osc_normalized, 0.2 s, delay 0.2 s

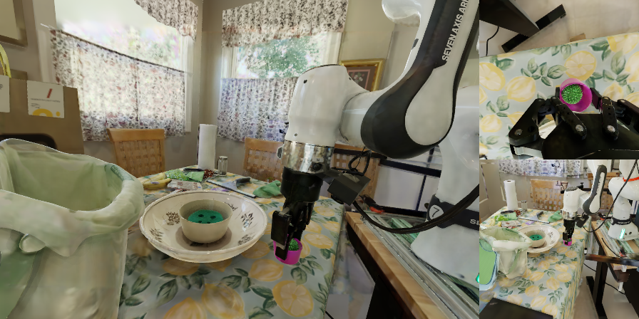R 373 94 77, 3 1 -100, 51 86 2, 59. Camera 436 462 326, 14 -97 -20, -98 -16 8

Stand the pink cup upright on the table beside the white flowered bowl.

[0.099, 0.128, -0.016, -0.005, 0.008, 0.003, 0.58]
